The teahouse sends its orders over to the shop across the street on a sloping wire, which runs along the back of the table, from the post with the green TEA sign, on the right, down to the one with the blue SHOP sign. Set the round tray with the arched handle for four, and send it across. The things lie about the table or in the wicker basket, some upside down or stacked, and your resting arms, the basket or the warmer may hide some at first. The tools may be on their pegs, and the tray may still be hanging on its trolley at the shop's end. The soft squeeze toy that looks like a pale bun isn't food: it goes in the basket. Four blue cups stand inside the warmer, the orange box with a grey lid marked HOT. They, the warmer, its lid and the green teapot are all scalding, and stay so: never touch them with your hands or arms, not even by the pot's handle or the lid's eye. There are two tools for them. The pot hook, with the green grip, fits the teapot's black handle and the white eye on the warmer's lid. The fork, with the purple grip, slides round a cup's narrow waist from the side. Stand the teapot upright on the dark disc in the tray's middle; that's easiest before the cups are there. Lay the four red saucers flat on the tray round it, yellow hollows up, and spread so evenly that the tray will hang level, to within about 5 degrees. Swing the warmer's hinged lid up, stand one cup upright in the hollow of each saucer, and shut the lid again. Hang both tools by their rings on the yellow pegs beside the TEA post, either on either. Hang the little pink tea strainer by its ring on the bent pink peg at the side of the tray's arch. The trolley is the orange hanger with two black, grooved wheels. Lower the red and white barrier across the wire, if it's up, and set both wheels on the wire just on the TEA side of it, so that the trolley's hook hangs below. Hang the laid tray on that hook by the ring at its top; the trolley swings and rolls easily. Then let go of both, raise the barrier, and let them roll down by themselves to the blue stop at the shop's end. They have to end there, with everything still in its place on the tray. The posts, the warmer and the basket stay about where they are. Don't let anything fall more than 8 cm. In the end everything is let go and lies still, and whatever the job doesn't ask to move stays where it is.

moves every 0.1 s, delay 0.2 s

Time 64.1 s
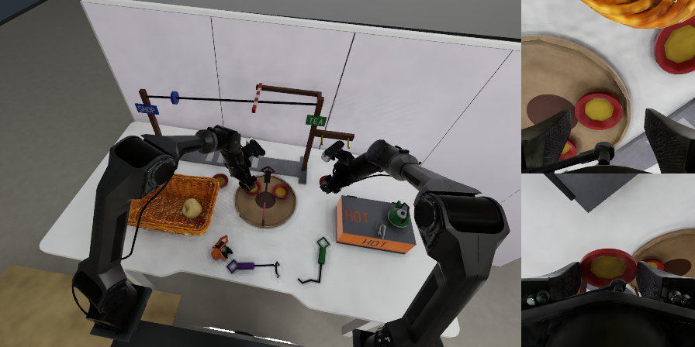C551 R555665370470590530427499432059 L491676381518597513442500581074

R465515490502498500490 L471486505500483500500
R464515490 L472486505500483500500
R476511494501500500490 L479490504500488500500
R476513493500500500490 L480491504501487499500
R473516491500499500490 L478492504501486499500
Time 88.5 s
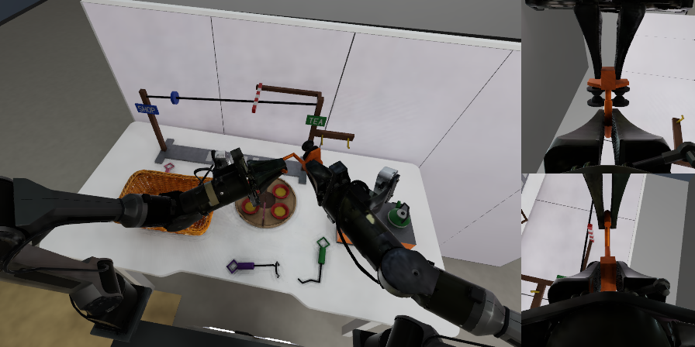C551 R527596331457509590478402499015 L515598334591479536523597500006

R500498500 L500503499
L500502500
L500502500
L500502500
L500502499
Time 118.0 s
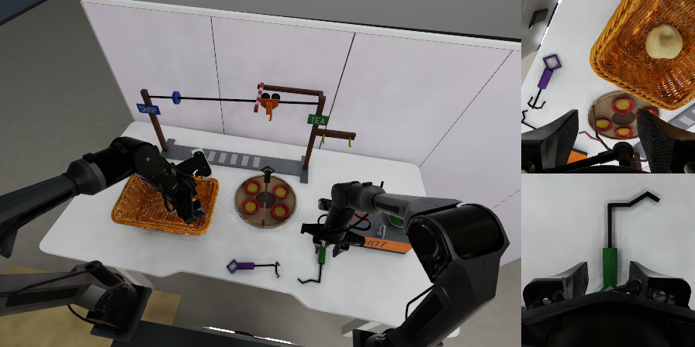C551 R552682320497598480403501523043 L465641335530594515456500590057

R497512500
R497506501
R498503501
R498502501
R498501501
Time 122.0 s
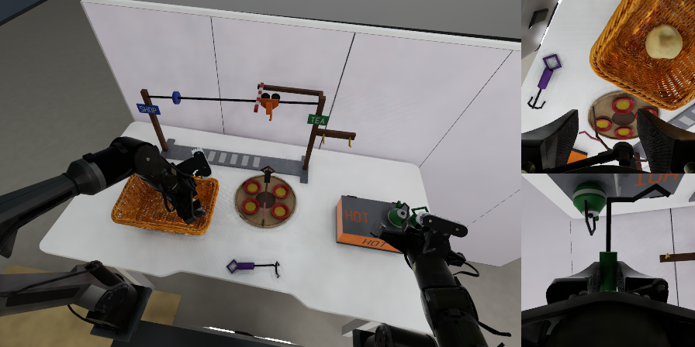C551 R596634322533543584407499537017 L465641335530594515456500590057

R537491510501502490490
R539489512502500490490
R532487512503499493490
R529486516504494495490
R532486519505492496490
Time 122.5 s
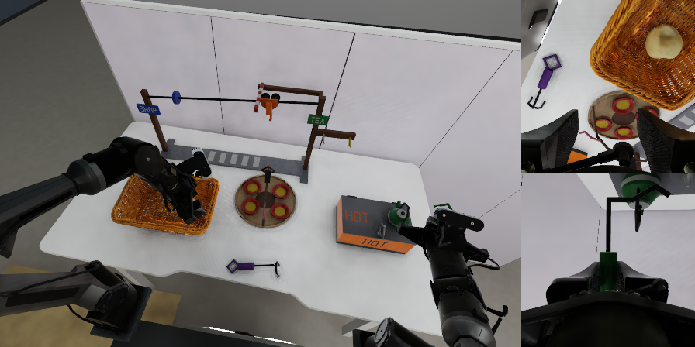C551 R612634325542539582410511541017 L465641335530594515456500590057

R533487523506488499490
R528488524507487500490
R522490521507487501490
R518491517507489501490
R515492513506491501490
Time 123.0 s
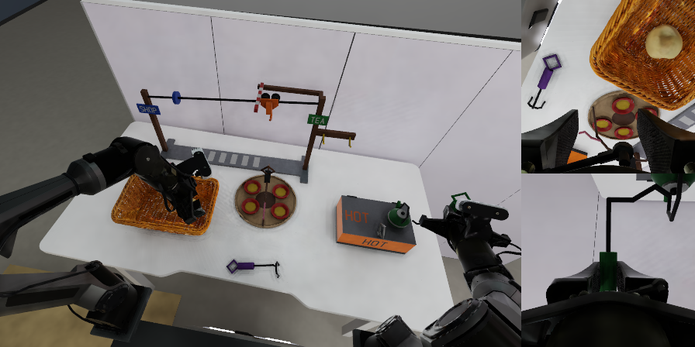C551 R623634333529535589404506529017 L465641335530594515456500590057

R513493511505493501490
R511493509504494500490
R510493507504495500490
R509493506503496500490
R508493505503497500490
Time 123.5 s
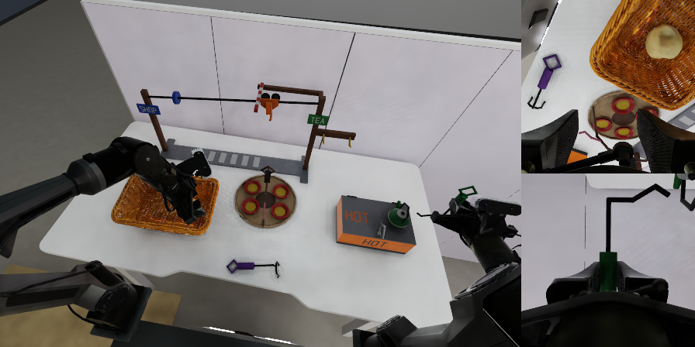C551 R628634337520531593402502521017 L465641335530594515456500590057

R508494505504497500490
R509494505504496500490
R507493504503497500490
R505493502502498499490
R503493501
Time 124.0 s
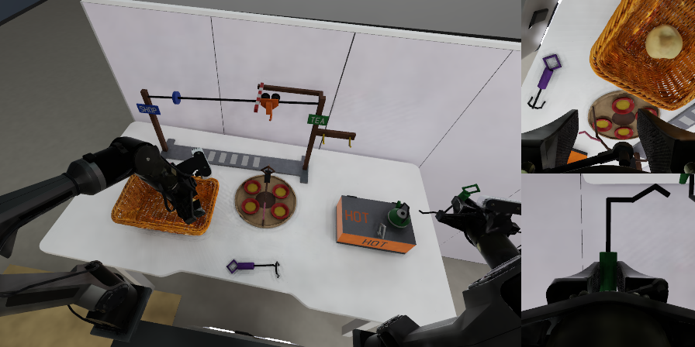C551 R630634339516529594401500517017 L465641335530594515456500590057

R502494501
R502493501
R502493501
R502494501
R501496500
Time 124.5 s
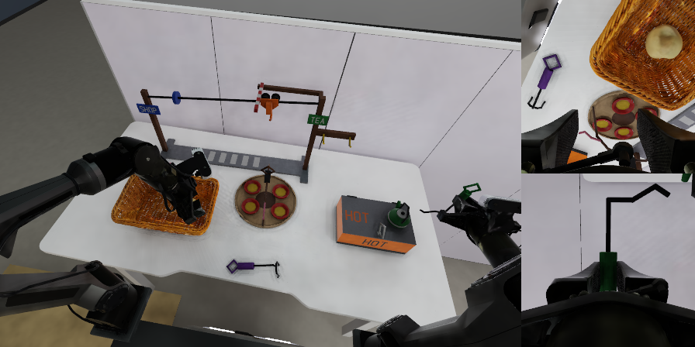C551 R630633339516529594401500517017 L465641335530594515456500590057

R501498500
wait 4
R497501500
R493502500
R485505501
R478507501499501500490
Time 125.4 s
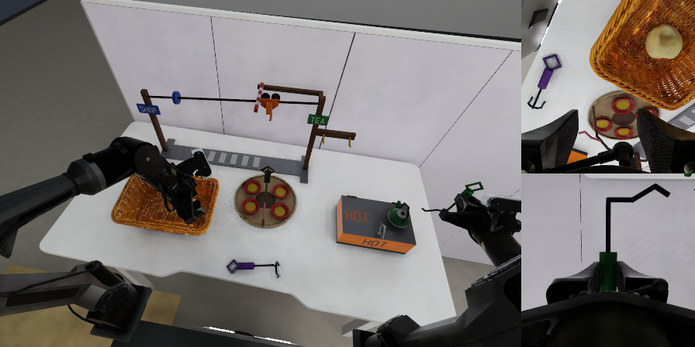C551 R630633339516528595401500516017 L465641335530594515456500590057

R475506502
R476506502
R480502502
R484498502498501500490
R489495501
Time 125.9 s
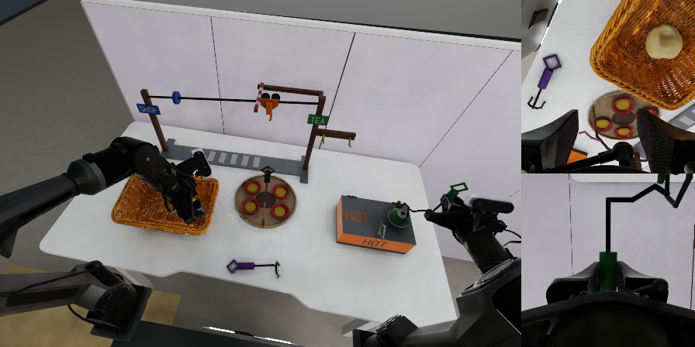C551 R621634340515528595401499516017 L465641335530594515456500590057

R493493500
R495495499
R497496499
R498495499
R499494500
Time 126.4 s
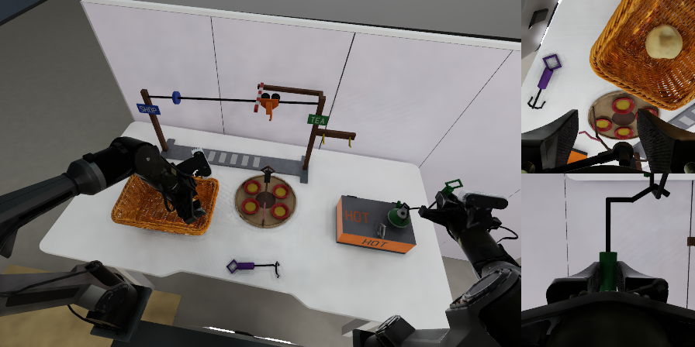C551 R618631340516530594401499517017 L465641335530594515456500590057

R499489500500501498490
R499485501
R494480504501502498490
R489478506501503499490
R479481511502503499490
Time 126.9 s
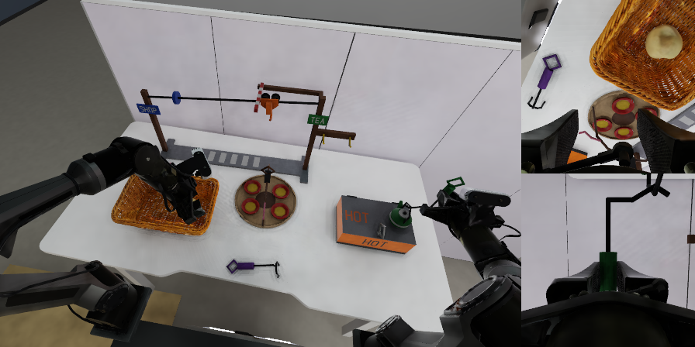C551 R618628341517530594402500518017 L465641335530594515456500590057

R474484514502503500490
R469489517502501501490
R466495517
R472498514500500500490
R471499514500498500490
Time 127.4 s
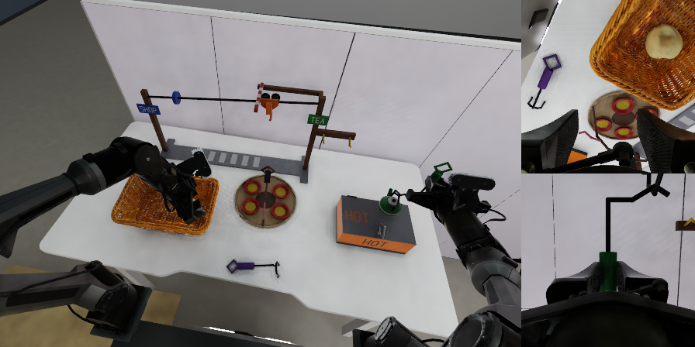C551 R604623348516528595401501517017 L465641335530594515456500590057

R468499515500497500490
R470498514500496500490
R469499515500495500490
R466499518500495501490
R470500517499495500490
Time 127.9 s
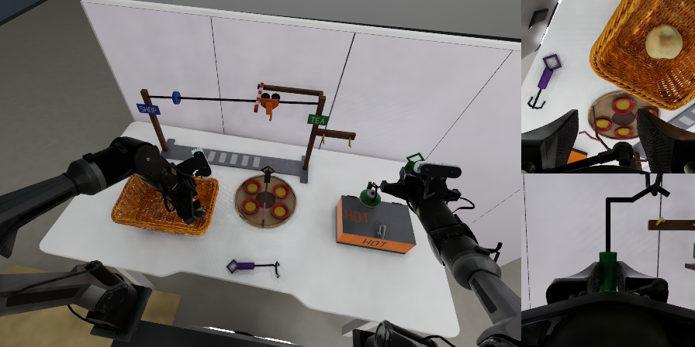C551 R591623354511529595401500511017 L465641335530594515456500590057

R469502517499495501490
R465505517500495501490
R470505514500495500490
R470507512501497500490
R466507512502497501490
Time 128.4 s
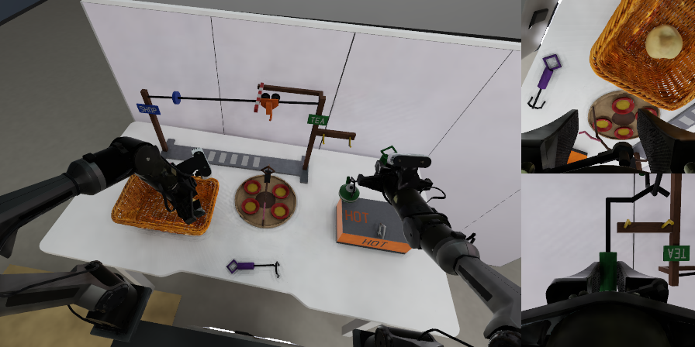C551 R578626360503531595400499504018 L465641335530594515456500590057

R470505510502497500490
R470508508
R466510506
R469509505502501500490
R470511503502504500490
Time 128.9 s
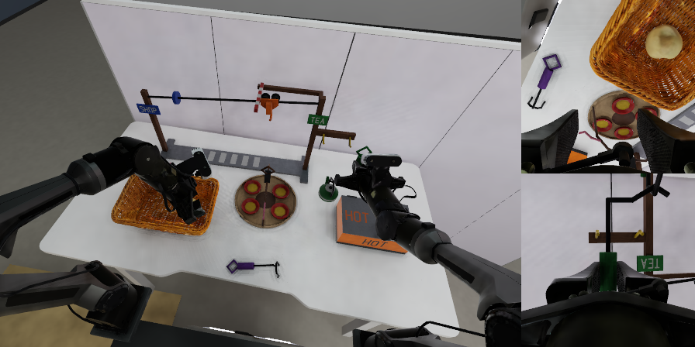C551 R565630363499531595400498500018 L465641335530594515456500590057

R467512502501505499490
R470510502501505499490
R471509501501507499490
R472508501502508499490
R474507500501508498490
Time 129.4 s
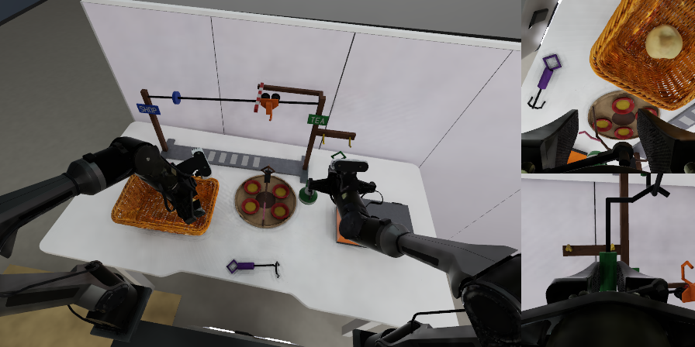C551 R551637364505531595400498506018 L465641335530594515456500590057

R482504500501507499490
R485503499501506499490
R487502499501506499490
R487502499501505498490
R488502499501504498490
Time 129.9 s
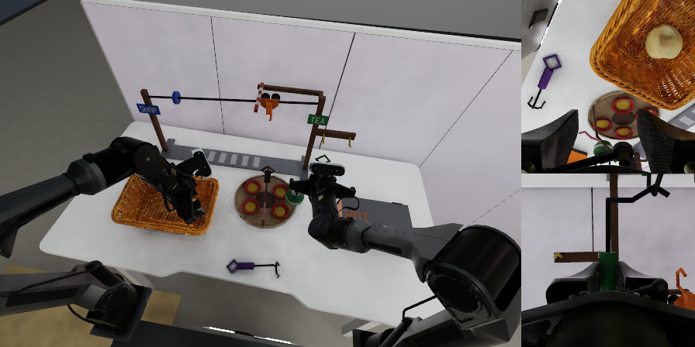C551 R544640364514531594401499515018 L465641335530594515456500590057

R489501499501504499490
R492500499
R492500499501502499490
R492501499501503499490
R491501499500503499490
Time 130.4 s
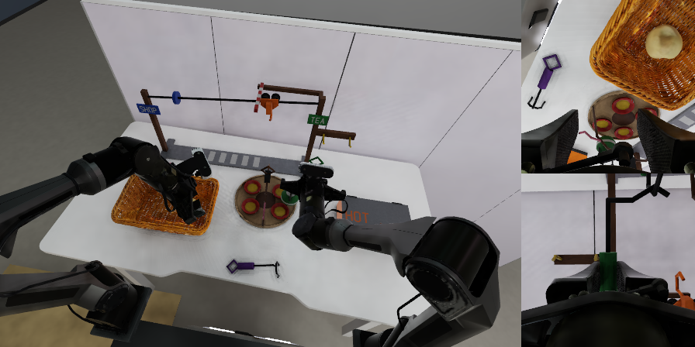C551 R541641363520531593402499521018 L465641335530594515456500590057

R493500499
R495499499
R497498500
R497498500
R497498500
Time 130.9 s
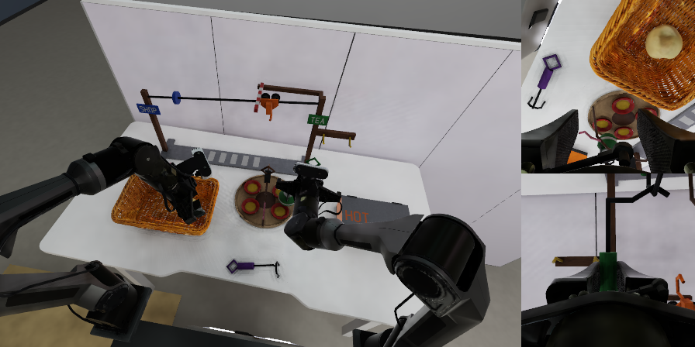C551 R539642363523531592403499524017 L465641335530594515456500590057

R497498500
R498498500
R498499500
R499499500
hold
hold
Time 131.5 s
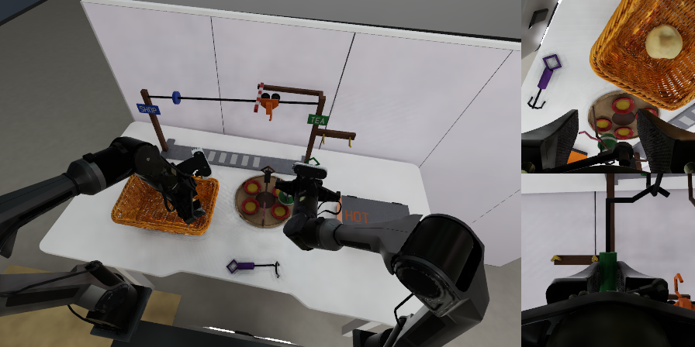C551 R538641363523530593403500524017 L465641335530594515456500590057

hold
R498500501
R495501501
R489503503
R485504504
R481505505
R478505506
R477505506
R477505506
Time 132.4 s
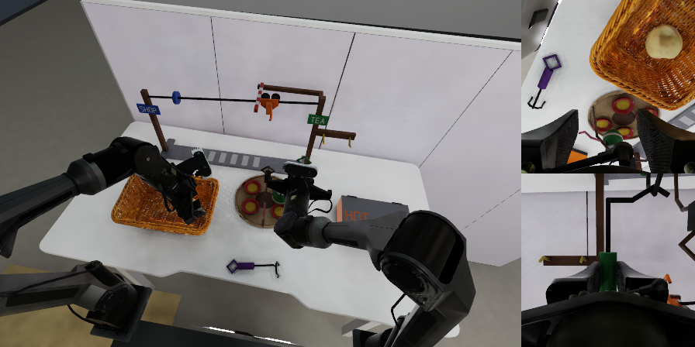C551 R531642365522530593403500523017 L465641335530594515456500590057

R480505505
R483506504
R488508503
R491510502
R495510501
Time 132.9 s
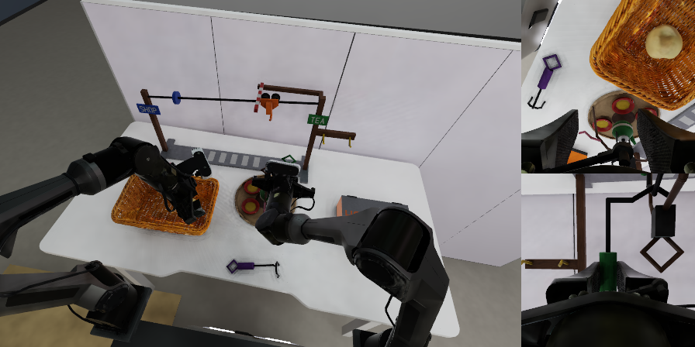C551 R522645368522530593403501523017 L465641335530594515456500590057

R498510500
R500507500
R500505500
R500504500
R500503500
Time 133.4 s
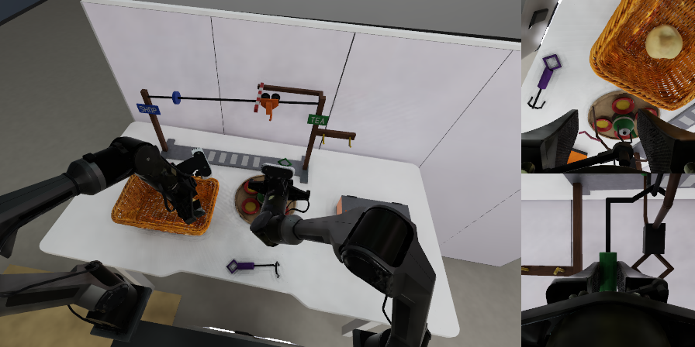C551 R521648368523531592403501524017 L465641335530594515456500590057

R500505500
R500507500
R501509500
R501511500
R501510499
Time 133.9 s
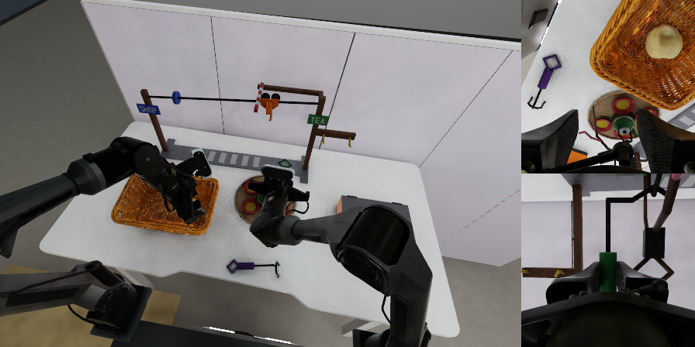C551 R521649368523530593403500524017 L465641335530594515456500590057

R502509499
R503507498
R503506498
R503506498
R503506498
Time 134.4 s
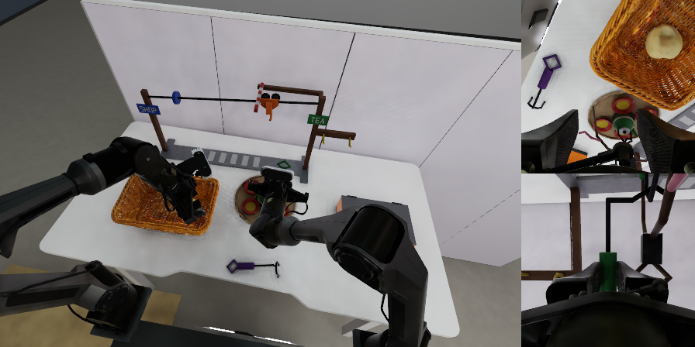C551 R521651368523529593403500524017 L465641335530594515456500590057

R505505498
R507503498
R512502498
R516500497
R523495496
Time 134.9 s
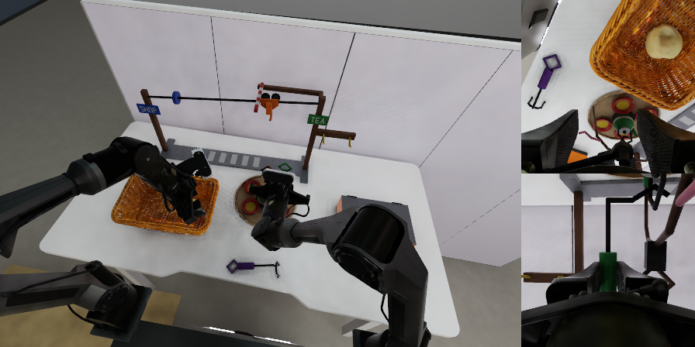C551 R522653367523530593403502523017 L465641335530594515456500590057

R527491495
R532486493501498501490
R535483491502497501490
R529484493502497501490
R530485492502495501490
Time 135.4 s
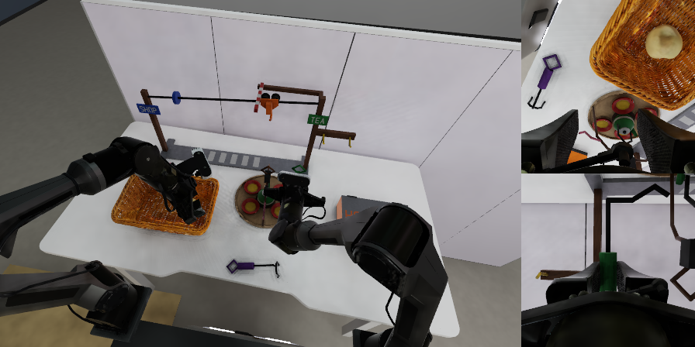C551 R536649364522529593403503522017 L465641335530594515456500590057

R532485491502494501490
R537485489502493500490
R525489492502495501490
R525491492502495501490
R529491490503495501490
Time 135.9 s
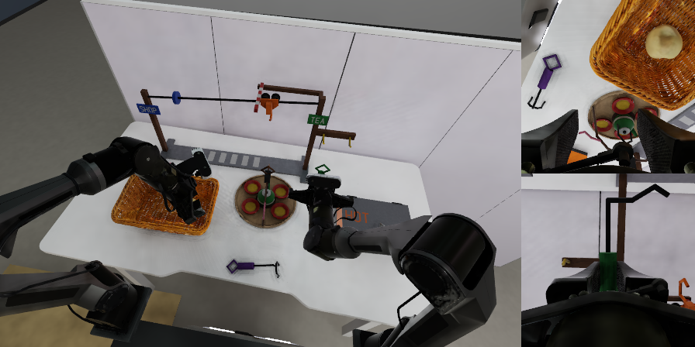C551 R550644360516526595401503515017 L465641335530594515456500590057

R537491488503495501490
R527493491503496501490
R527493491503497502490 L502501498499501500500
R531492490503498502490 L505503497498502501500
R538491488503499502490 L507504496497503501500
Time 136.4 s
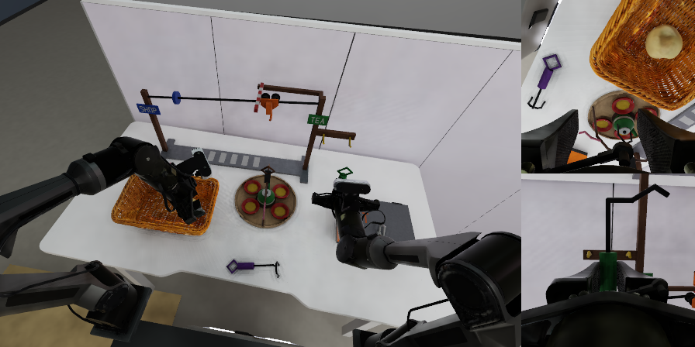C551 R563642356510522597401502510017 L466641335530594514457500590057

R526493491 L506503497498502501500
R525493491502501502490 L511506493496504503500
R531493490502502502490 L517509490494507504500
R537492488502503502490 L520511488493508505500
R537492487502503502490 L524515485493510507500
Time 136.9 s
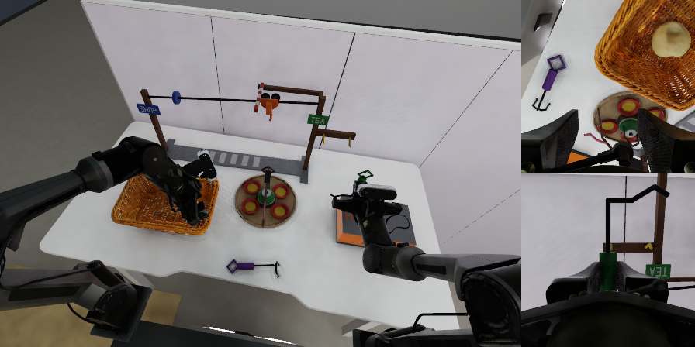C551 R575639353511519598401500511017 L470643334529595509461503592057

R536492487502503501490 L529518483493511509500
R535493487502504501490 L530518483493511509500
R535493488501504501490 L530518483495511509500
R535493488501504500490 L531519482496511509500
R535493488501504500490 L532520481496511510500
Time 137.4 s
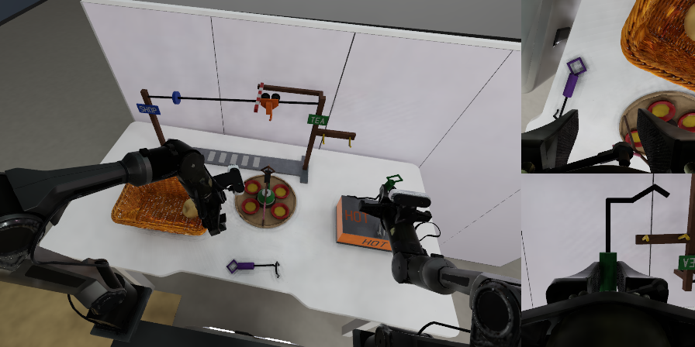C551 R590637348516517597401497517017 L482650328520598497475508596057

R524493492501503499490 L522514487498507507500
R522493491500502499490 L521513487499507506500
R525493490499503498490 L525515486500508507500
R529495487498503498490 L531518483501510508500
R522496490 L522514487501507506500
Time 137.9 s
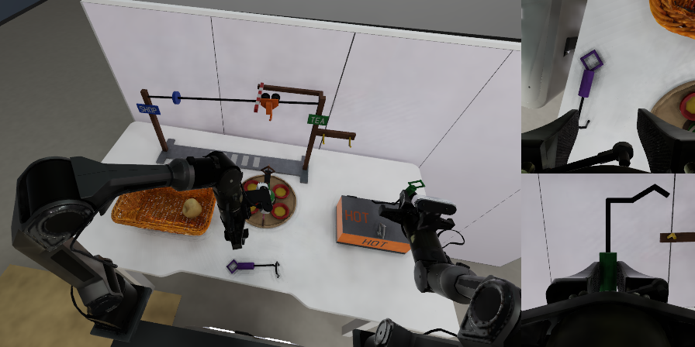C551 R601636343520518596402497521017 L494657322509599492487510599057

R518500488497500499490 L522513487502506505500
R518503485495500499490 L525515486503507505500
R518504483494499499490 L529516484503508505500
R514502487495499499490 L522513487503506504500
R511503489495499499490 L518511490503505503500
